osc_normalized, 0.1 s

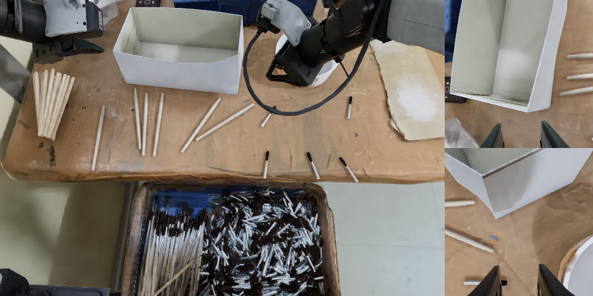R 417 -63 85, 21 50 -84, 87 -49 -7, 29. L 430 253 137, 38 -52 -76, -92 -11 -39, 28. Camera 59 10 553, 39 4 -92, 4 -100 -2

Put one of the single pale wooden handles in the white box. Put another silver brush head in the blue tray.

[-0.047, -0.022, -0.003, -0.019, 0.014, -0.055, 0.41, -0.034, -0.062, -0.001, 0.012, 0.044, 0.061, 0.41]
